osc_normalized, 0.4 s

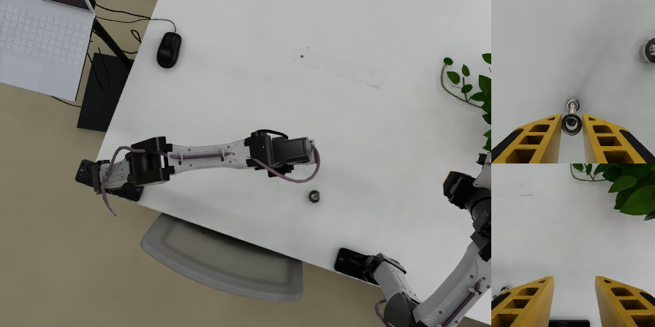R 271 -444 313, 49 0 -87, 0 -100 1, 37. L 220 -65 78, 14 -31 -94, -90 -43 0, 18. Camera 72 8 1246, 8 3 -100, 32 -95 0

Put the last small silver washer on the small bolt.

[0.000, 0.000, 0.000, 0.000, 0.000, 0.000, 0.21, 0.001, 0.001, 0.002, 0.000, 0.000, 0.000, 1.00]
